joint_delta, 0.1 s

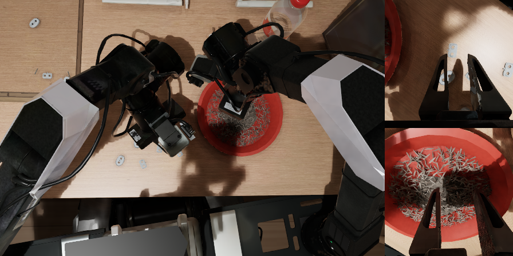R joints 28 115 -64 32 -2 -30, 283 -187 41, 0 2 -100, 84 -55 -1, 34. L joints -49 147 -115 60 -34 102, 203 -52 40, -56 -34 -75, -51 86 0, 21. Camera 149 -19 850, 10 -9 -99, -14 -99 8

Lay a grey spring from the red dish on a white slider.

R494507513485498496501 L498510501492503500501
